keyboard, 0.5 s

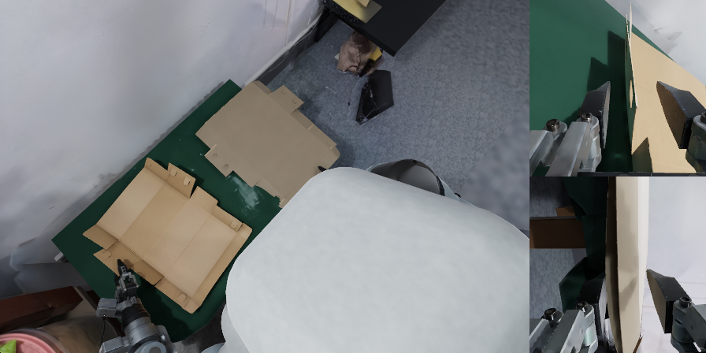R 196 917 281, -70 13 70, -11 -99 8, 34. L -438 857 -37, -56 37 74, 44 -63 64, 38. Camera 1194, 0 96 27, 100 0 0

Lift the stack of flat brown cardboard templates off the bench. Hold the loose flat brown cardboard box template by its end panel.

R> d1 r1 s1 x34 L> s1 x38
